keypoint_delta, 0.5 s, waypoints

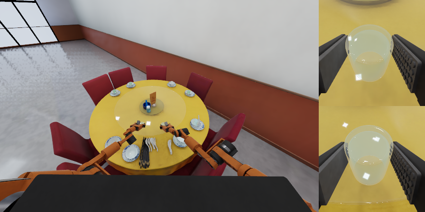R 48 874 642, -25 65 72, 94 0 33, 45. L -177 865 651, 19 65 74, 97 -1 -23, 47. Base. Camera 990, 0 68 73, 100 -1 0

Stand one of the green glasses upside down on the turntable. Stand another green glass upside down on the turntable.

R494514504507499502487499497 L502519513490503502506502498 B500500500
